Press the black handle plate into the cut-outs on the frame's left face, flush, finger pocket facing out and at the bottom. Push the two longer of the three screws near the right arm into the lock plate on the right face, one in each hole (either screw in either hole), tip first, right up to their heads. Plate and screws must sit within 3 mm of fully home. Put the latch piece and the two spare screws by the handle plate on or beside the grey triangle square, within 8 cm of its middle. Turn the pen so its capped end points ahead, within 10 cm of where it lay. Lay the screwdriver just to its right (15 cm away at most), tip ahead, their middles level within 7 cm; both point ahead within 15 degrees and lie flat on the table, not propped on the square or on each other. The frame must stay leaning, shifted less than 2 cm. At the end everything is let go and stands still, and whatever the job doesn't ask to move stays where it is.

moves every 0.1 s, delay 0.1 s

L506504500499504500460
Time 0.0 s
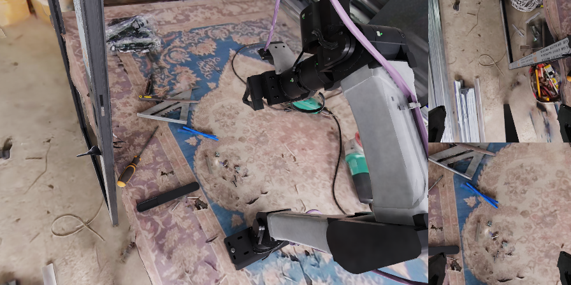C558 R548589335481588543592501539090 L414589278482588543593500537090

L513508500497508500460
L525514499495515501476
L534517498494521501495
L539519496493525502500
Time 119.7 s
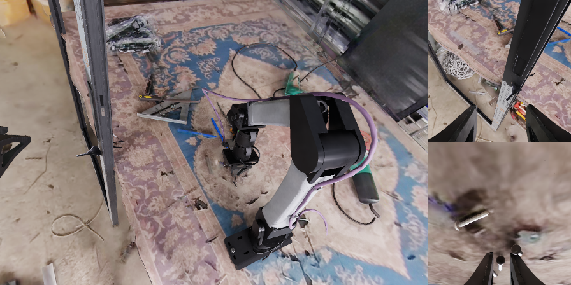C558 R553665317507595471597500525013 L433593297529557577594499466038

R500502500
R500502500
hold
R500502500
R500502500
R500502500
R499492500
R500482501
R500483501
R499484502
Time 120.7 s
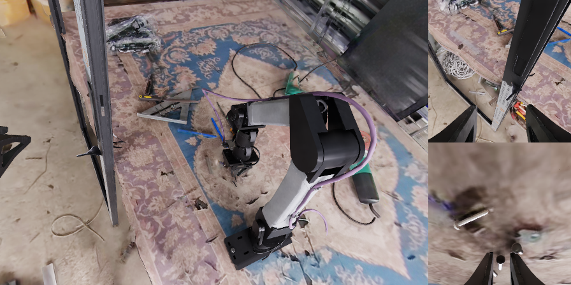C558 R553664316507595470597500525013 L433593297529557577594499466038

R499491502
R499496501
R499500502
R499503502
R499504502
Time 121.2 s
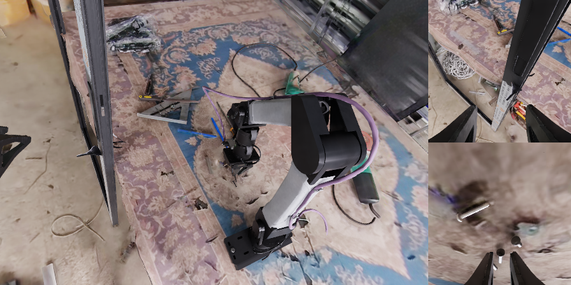C558 R553663316507595470597500525013 L433593297529557577594499466038

R499504501
R500502500
hold
hold
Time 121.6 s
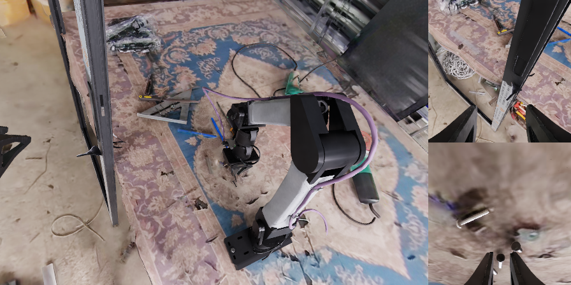C558 R553664317507595471597500525013 L433593297529557577594499466038

hold
R500503500
R500505500499501500500
R499505500
R499503500
R499502501
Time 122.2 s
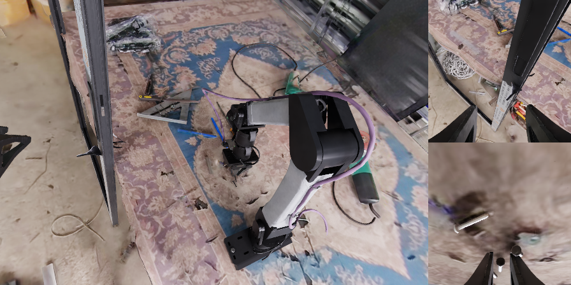C558 R553665317507595470597500525013 L433593297529557577594499466038

R499502501
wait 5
R499501501
R499501501500501500488
R499501501500501500488
R499501501500501500495
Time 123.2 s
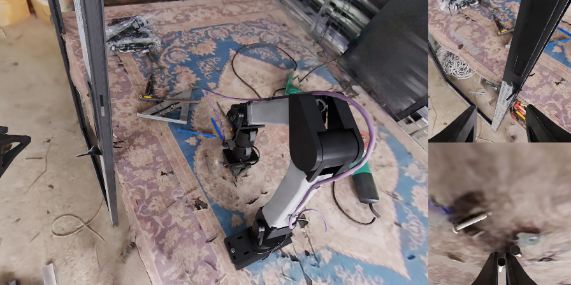C558 R553665317508595470597500525006 L433593297529557577594499466038

R499501501500501500495
R499501501500501500495
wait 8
R499491501
R499481501
R494466502501503503495
R488451503502506505495
R477445503503512511495
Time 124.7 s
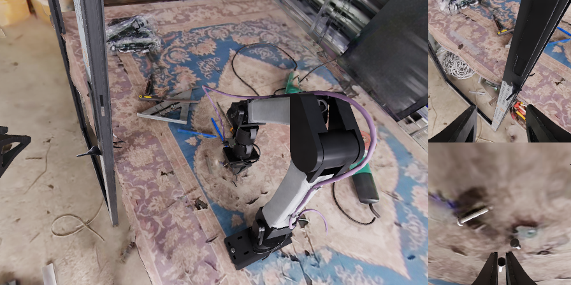C558 R552662318507595470597501524006 L433593297529557577594499466038

R470446501503516515495
R465451497501519518495
R462453496500520519495
R460451499501521520495
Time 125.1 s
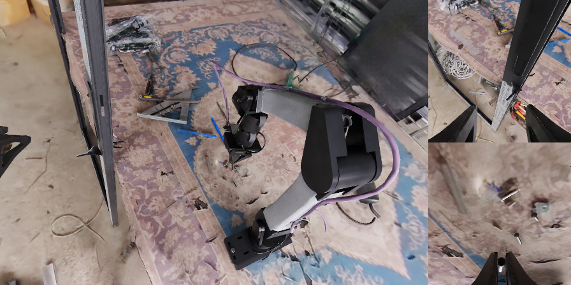C558 R545648321490597476599512510006 L433593297529557577594499466038

R458450501502521521495
R457449501503521521495
R457449502503522522495
R457449503504522522495
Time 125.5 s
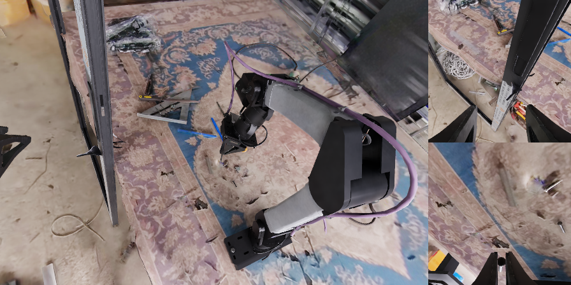C558 R534636322469594483595530491006 L433593297529557577594499466038

R457448505504522522495
R456447509506522523495
R455446511507522523495
R456445513507522523495
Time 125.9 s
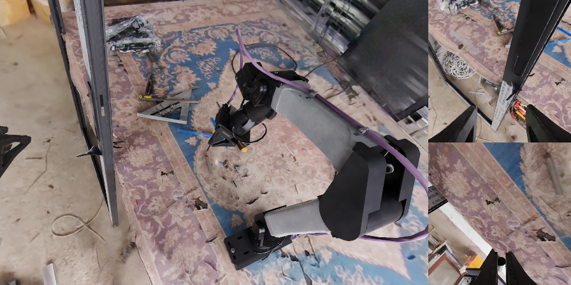C558 R523625322451587493585546472006 L433593297529557577594499466038

R456444513508522524495
R457445514507522524495
R458445514508522524495
R459446514507522524495
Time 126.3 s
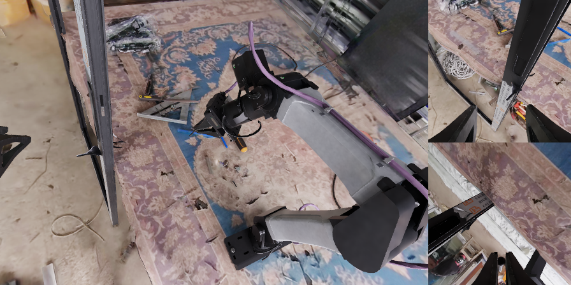C558 R511612324436577509568561459006 L433593297529557577594499466038

R460446515507523524495
R462444517508524524495
R464442518509525524495
R465444517510524522495
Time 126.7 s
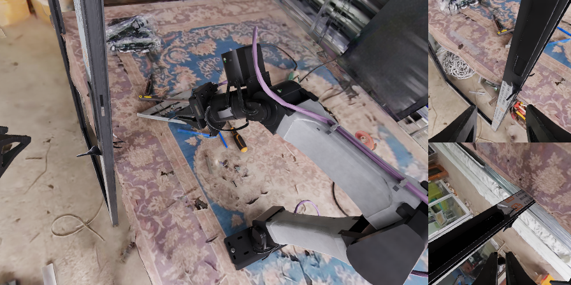C558 R499602325427564524547572450006 L433593297529557577594499466038

R466446514510522521495
R471454510509517517495
R478460508508513514495
R483466507507510511495
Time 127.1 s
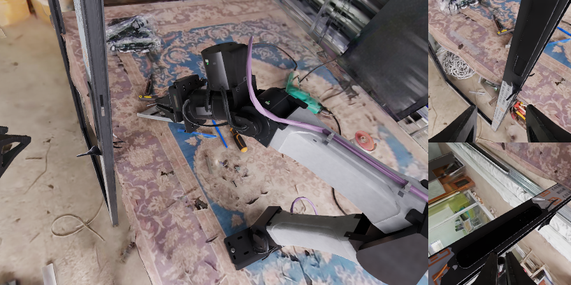C558 R488594325425554537531579447006 L433593297529557577594499466038

R486468506507508509495
R487468505508506508495
R489467505508505508495
R489468504508504508495
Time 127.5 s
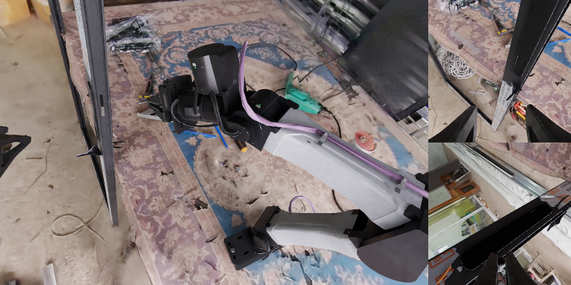C558 R484593325426553541527579445006 L433593297529557577594499466038

R489469503508503508495
R489470502507502508495
R491470503507502508495
R493470504507502508495
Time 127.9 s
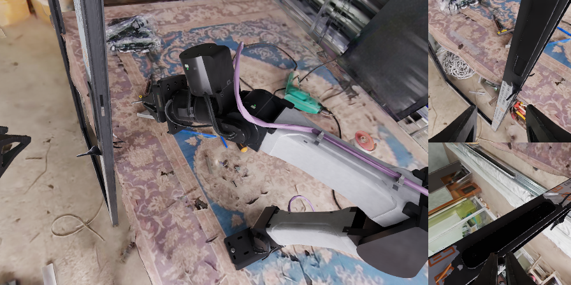C558 R482593324426553542526579445006 L433593297529557577594499466038

R495470504507502508495
R495471504507502508495
R495471504507502508495
R495471504508501508495
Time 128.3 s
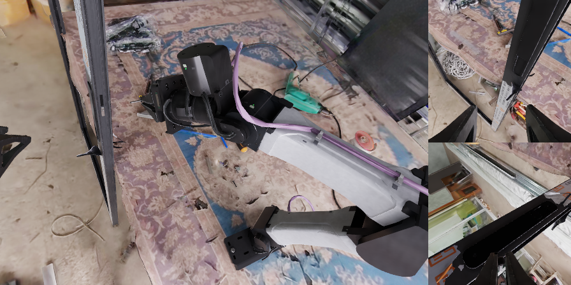C558 R481592324427553542526579445006 L433593297529557577594499466038

R496471504508501508495
R496471505507501508495
R496472504507501507495
R496472504507501507495
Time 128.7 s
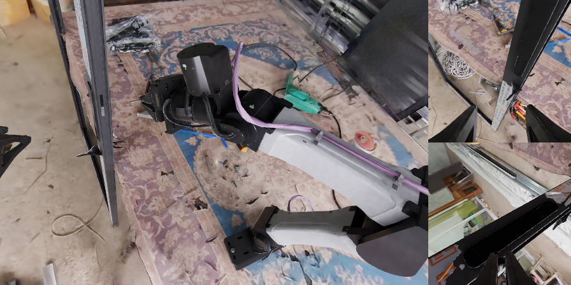C558 R481592324426553542525580445006 L433593297529557577594499466038

R496472504507501507495
R496473504507501507495
R496473504507501507495
R497475503507501507495
R498479502506501506495
R498480502505501506495
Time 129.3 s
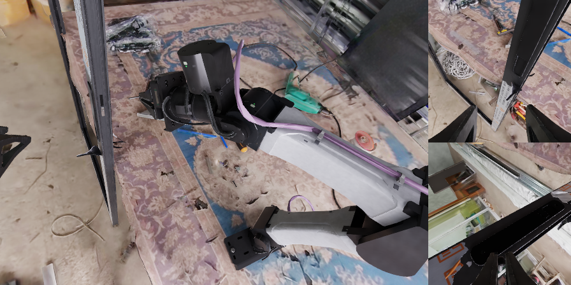C558 R481590325426551544524581446006 L433593297529557577594499466038

R498481502505501505495
R498481501505501505495
R498481501505501505495
R498481501505500505495
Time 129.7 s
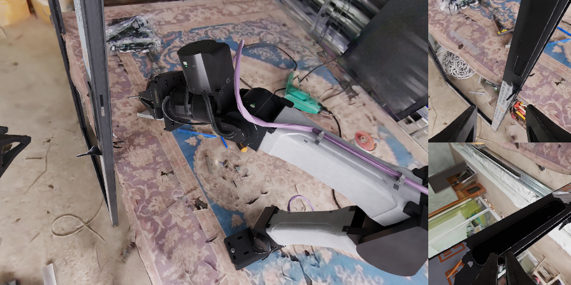C558 R481590325426550544524581447006 L433593297529557577594499466038

R499481502505500505495
R499481502505500505495
R499481502505500505495
R498481501505500505495
R498481501505500505495
R499482502504500505495
R499483501504500505495
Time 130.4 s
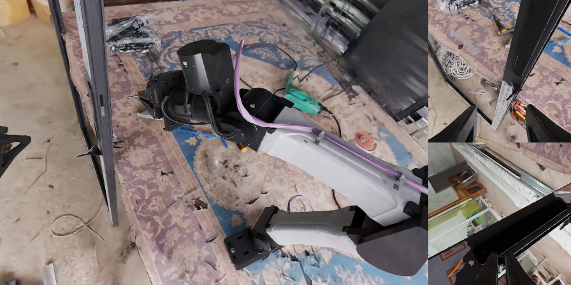C558 R480590325426550544523582447006 L433593297529557577594499466038

R499483501504500505495
R499483500504500504495
R500484501504500504495
R500484501504500504495
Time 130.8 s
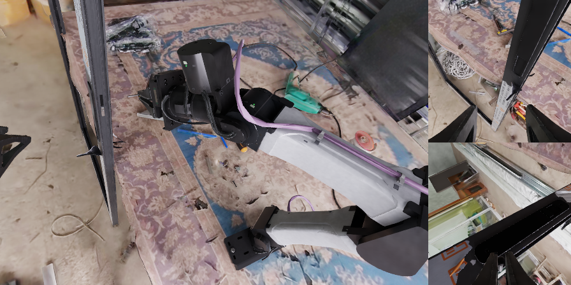C558 R480589325425549545523582447006 L433593297529557577594499466038

R500485501504500504495
R500485500504500504495
R498488505504500504495
R497490509504501505495
R494496516505501505495
R493502521505500505495
R493506519504500504495
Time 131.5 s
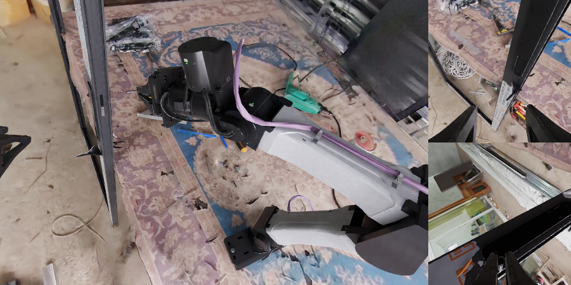C558 R479588327424546546520584449006 L433593297529557577594499466038

R490506512504499503495
R487502505504498503495
R489498503504498503495
R490497500503498502495
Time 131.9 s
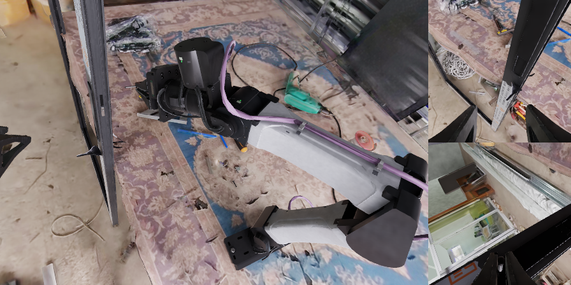C558 R477591332425545548518584449006 L433593297529557577594499466038

R489496496503498502495
R488495494503498502495
R489493496503499502495
R493492499503500502495
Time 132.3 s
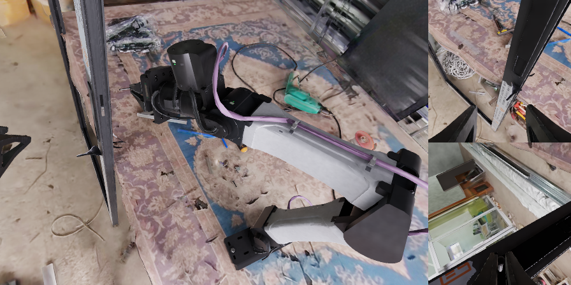C558 R474592331424545546519584450006 L433593297529557577594499466038

R493491501503501503495
R492489500503501503495
R492488500503501503495
R494488501503501503495
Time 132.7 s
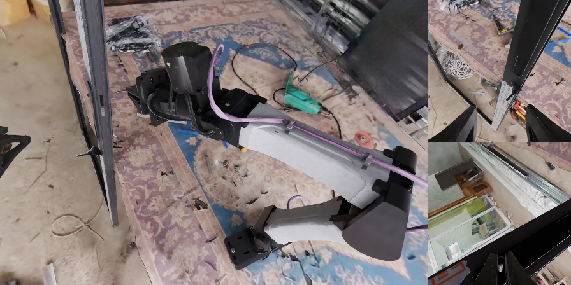C558 R473593330424545546520584450006 L433593297529557577594499466038

R497488503503502503495
R498489503502502503495
R497489502502501503495
R497489502502501504495
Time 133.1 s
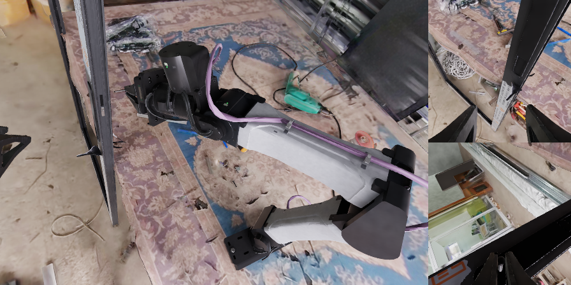C558 R472592330424545547520585451006 L433593297529557577594499466038

R497490502502501503495
R497490501502501503495
R497490501502501503495
R498490501502501503495
R498490502502500503495
R498490502502500503495
R498490502502500503495
R497490501502500503495
R497490501502500503495
R498491501502500503495
R498492501502500503495
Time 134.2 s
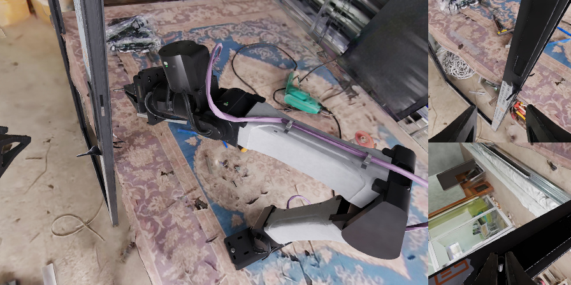C558 R472592330424544547519585451006 L433593297529557577594499466038

R498492501502500502495
R498493501
R499493501
R499493501
R499493501
R499493501
R499493501
R499494501
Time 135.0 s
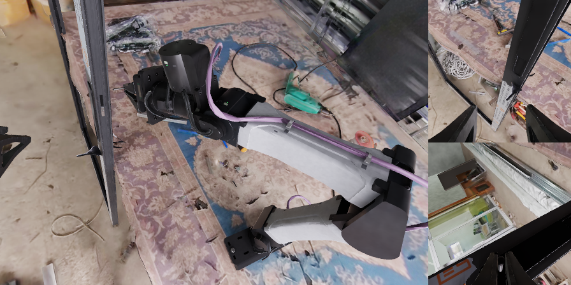C558 R472591330423544547519585451006 L433593297529557577594499466038

R499496501
R499497501
hold
hold
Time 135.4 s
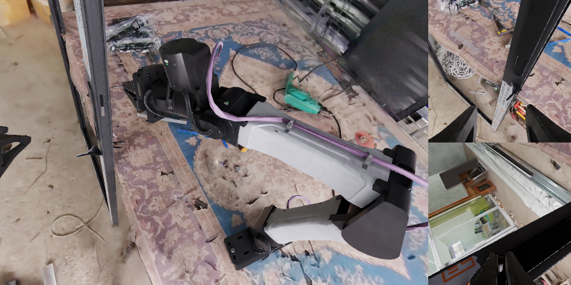C558 R471590330423543547518586452006 L433593297529557577594499466038

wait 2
R498499499498501502495
R496499497496502503495
R496500497496502503495
R496501498496501502495
R498501500497501501495
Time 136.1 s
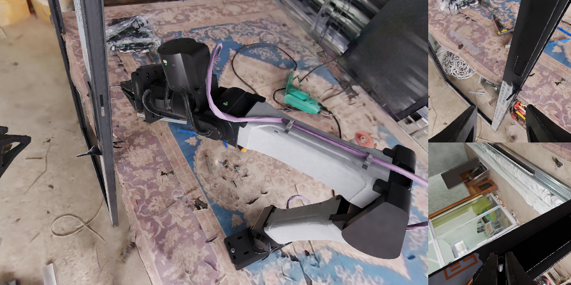C558 R471589330422542547516585451006 L433593297529557577594499466038

R499502500
hold
R500503499
R500502499
R500503499
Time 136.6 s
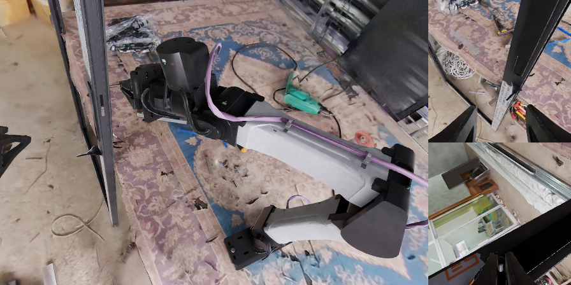C558 R470589330422541547515585450006 L433593297529557577594499466038

R500502499
R500503499
R500503499
R500503499
R500502499
R500503499
R500503499
R500502499
R501502499
R500502499
R500503499
R501503499
R500503499
R500502499
R500503499
R500502499
R500502499
R500503498
R499503498
R499503498
R499503499
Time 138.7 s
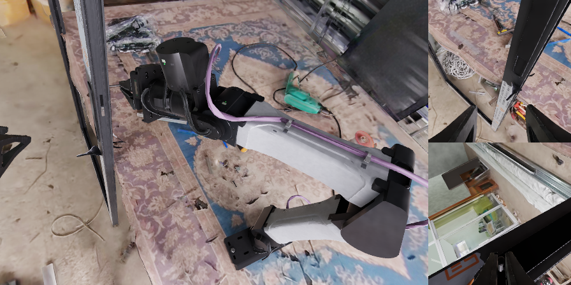C558 R470589330422541547514585449006 L433593297529557577594499466038

R499503499
R499503499
R500503499
R500503499
R500503499
R500503499
R500503499
R500503499
R499503499
R500503499
R500503499
R500503499
R500503499
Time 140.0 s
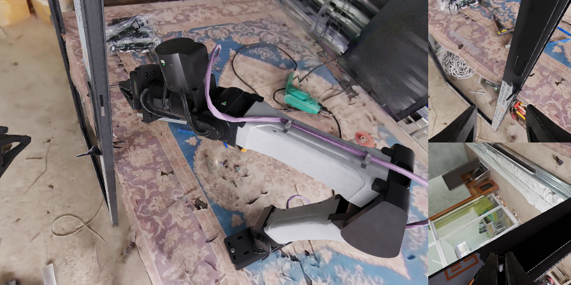C558 R470589329422542547514585449006 L433593297529557577594499466038

R500503499
R500503499
R500503499
R500503499
R500503499
R500503499
R500503499
R500503499
R500502499
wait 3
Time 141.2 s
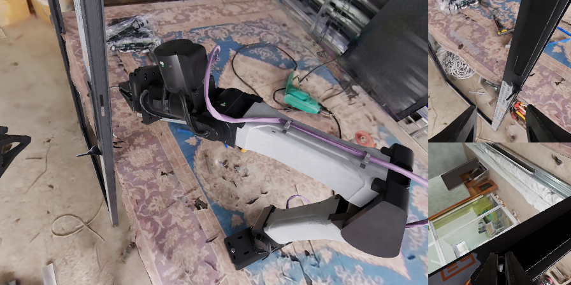C558 R470590329422542547515584449006 L433593297529557577594499466038

R499500500
R498499500
R498499500
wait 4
R499499500
R498498500
hold
hold
hold
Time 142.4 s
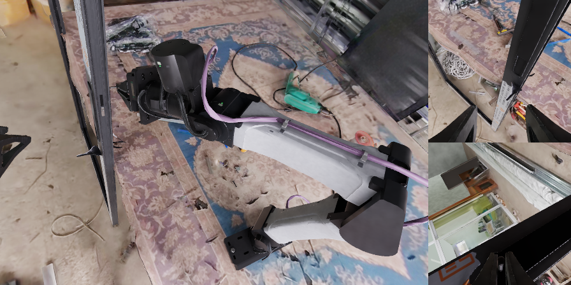C558 R469590329422542547515584449006 L433593297529557577594499466038

hold
hold
hold
hold
hold
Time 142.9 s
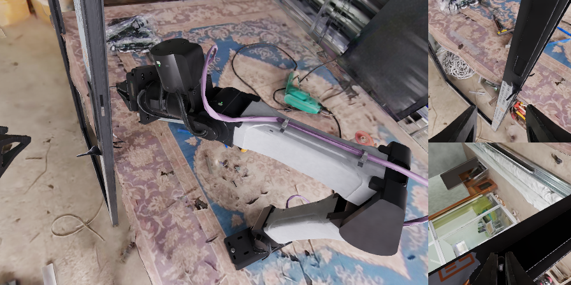C558 R469590329422542547515584448006 L433593297529557577594499466038

R499499499
R497498497
R495498496
R494498496
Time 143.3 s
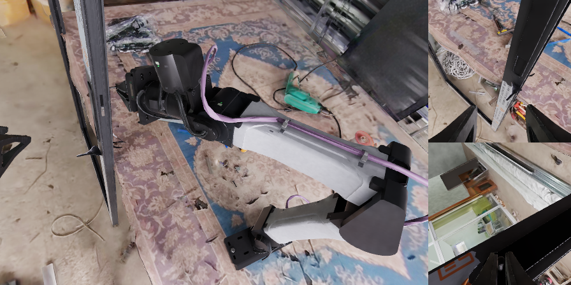C558 R468590328423543547515584449006 L433593297529557577594499466038

R496498498
R497499499
hold
hold
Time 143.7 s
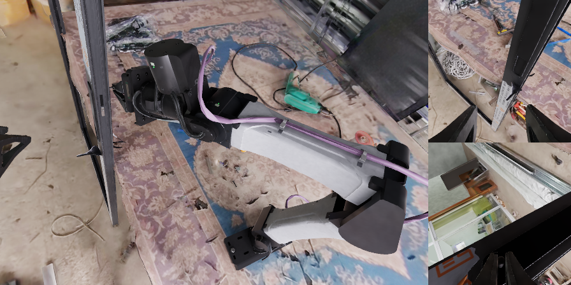C558 R467589328423542547515585449006 L433593297529557577594499466038

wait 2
R496499498
R494499496
R494499496
R496499497
R497499497
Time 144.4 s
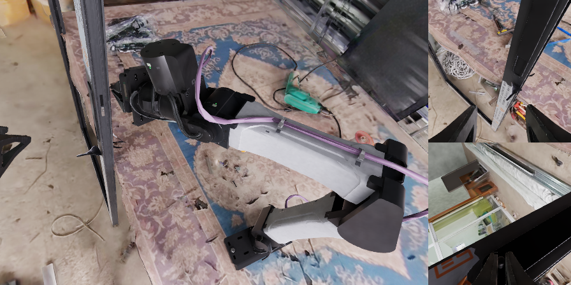C558 R466589327424543548515585449006 L433593297529557577594499466038

R496499497
R496499497
R496499497
R496499497
R496499497
R497499497
R497499497
R497499498
R497499498
R497499497
R497499497
R497499497
R497499498
R497499498
R497499498
R497499498
R497499498
R497499498
R497499498
R498498497
R499498496
R499498496
R499498497
R499498497
R500498497
R500498497
R499498497
R499498497
R499498497
R499498497
R499498497
R500498497
R500498497
R500498497
R500498497
R499498497
R500498497
R500498497
R500499498
hold
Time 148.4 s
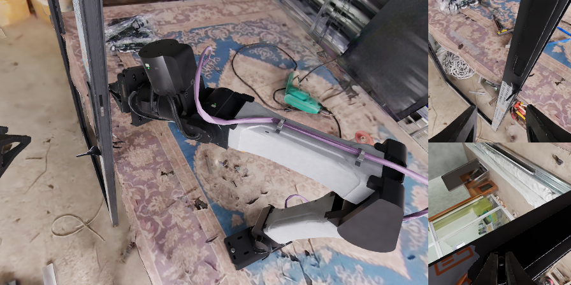C558 R466589327423542548515585449006 L433593297529557577594499466038

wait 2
R502499499500500501515
R502499499500500500515
R502499499500500500512
R502498500
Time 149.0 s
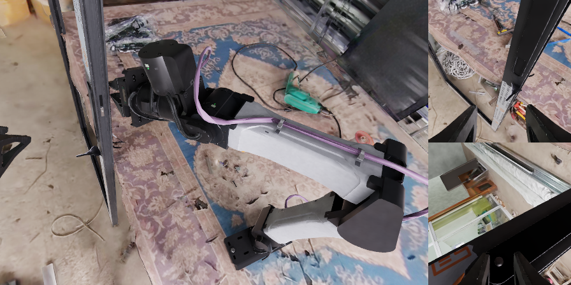C558 R466589326423543547515584448019 L433593297529557577594499466038

R502498500
R502498500
R502498500
R501498500
R501498500
R502498501
R501498500
R501498500
R501498500
R501498501
R501498500
R501498500
R501498500
R502498501
R501498500
R501498500
R501498500
R501498500
R501498500
R501498501
R501498501
R501498500
R501498500
R501498500
R501498500
R501498501
R501498501
R507500504
R513501507
R524503514
R533506521
R540513525501501496492
